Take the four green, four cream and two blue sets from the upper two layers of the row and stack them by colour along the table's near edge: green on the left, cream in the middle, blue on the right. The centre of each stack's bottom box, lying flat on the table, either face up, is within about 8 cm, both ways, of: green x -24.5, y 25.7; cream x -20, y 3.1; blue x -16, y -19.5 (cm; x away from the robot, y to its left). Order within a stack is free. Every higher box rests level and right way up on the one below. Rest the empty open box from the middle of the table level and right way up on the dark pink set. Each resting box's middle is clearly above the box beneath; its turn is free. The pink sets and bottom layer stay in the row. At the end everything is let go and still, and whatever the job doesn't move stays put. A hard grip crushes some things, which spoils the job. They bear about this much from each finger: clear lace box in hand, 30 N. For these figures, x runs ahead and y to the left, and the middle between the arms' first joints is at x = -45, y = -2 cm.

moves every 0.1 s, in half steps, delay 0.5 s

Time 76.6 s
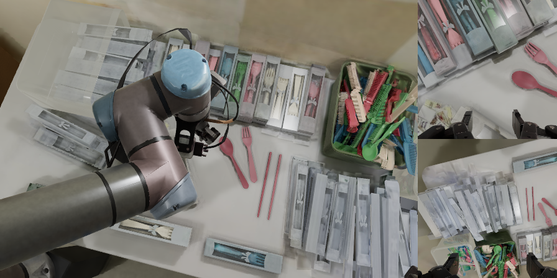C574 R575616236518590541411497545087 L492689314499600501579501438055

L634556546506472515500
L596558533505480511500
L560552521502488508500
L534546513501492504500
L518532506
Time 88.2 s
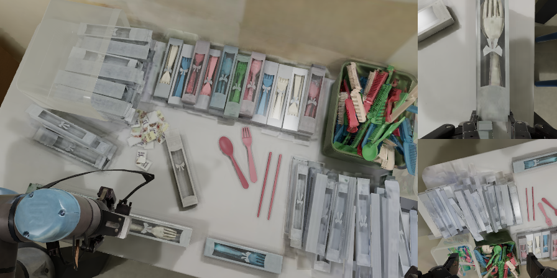C574 R575616236518590541411497545087 L438696258500600500478500402038

L510432508500494498518
L531430528500482498509
L550436548500470500500
L587454580500452500500
L616472608500438500500
L644486632500420500500
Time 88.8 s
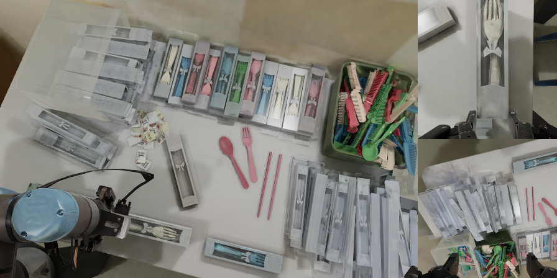C574 R575616236518590541411497545087 L438694259499600500479500402050

L663494650500408500500
L672500663500394500500
L678502670500386500500
L681504673500380500500
L683506673500376500500
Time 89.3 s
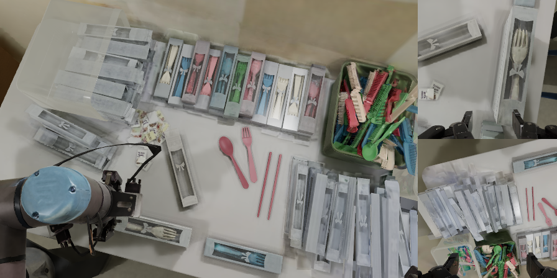C574 R575616236518590541411497545087 L447685267499600500497500400055

L683512673500380500500
L683516673502384500500
L673530665500394500500
L665540658500404500500
L639550634500420500500
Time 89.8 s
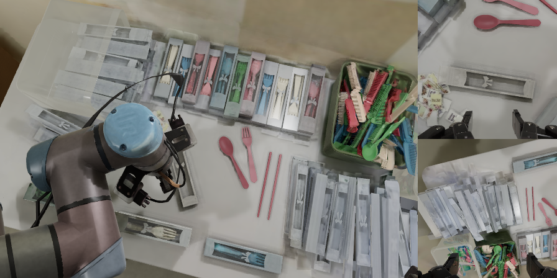C574 R575616236518590541411497545087 L473684290499600499549500413055

L615558611500436500500
L578558578500454500500
L551556552500468500500
L528546530500482500500
L516536517500490500500
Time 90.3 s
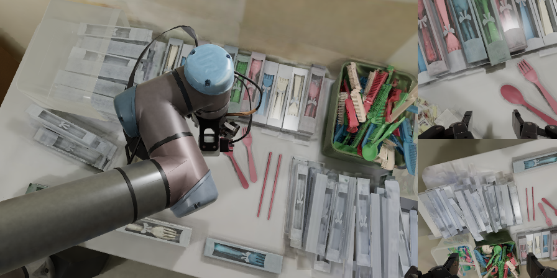C574 R575616236518590541411497545087 L500687315500600500589500454055

L508524508
L503514505
L501508504
L501504504
hold
